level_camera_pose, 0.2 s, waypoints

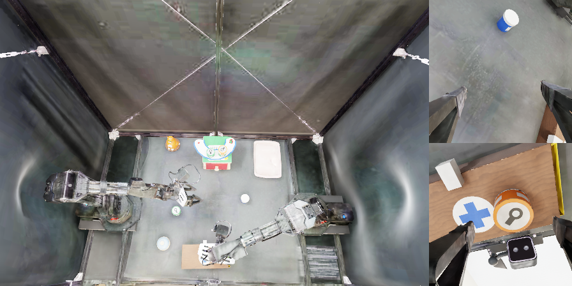R 23 1155 14, 0 100 0, 97 0 -24, 73. L -61 1092 265, 80 59 9, 46 -52 -72, 73. Camera 1258, 1 90 43, 100 -1 0
R506789253500600500597500476073 L485773316580559509546448428073

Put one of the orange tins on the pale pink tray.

R506790252499600500597501476064
